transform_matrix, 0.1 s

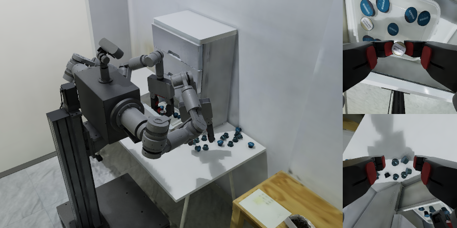R 483 -151 92, 18 -5 -98, -79 58 -17, 106. L 460 203 84, 7 1 -100, 27 -96 1, 3. Camera -550 -1267 1316, 49 67 -56, 81 -59 0
right matrix: -0.580 -0.795 0.177 0.483 -0.812 0.582 -0.046 -0.151 -0.067 -0.171 -0.983 0.092; gripper: 0.106
left matrix: 0.960 0.269 0.071 0.460 0.269 -0.963 0.014 0.203 0.072 0.006 -0.997 0.084; gripper: 0.003

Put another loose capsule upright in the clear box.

right matrix: -0.194 -0.971 0.137 0.481 -0.981 0.195 -0.013 -0.143 -0.014 -0.137 -0.990 0.095
left matrix: 0.961 0.266 0.075 0.458 0.266 -0.964 0.011 0.197 0.076 0.010 -0.997 0.085; gripper: 0.001
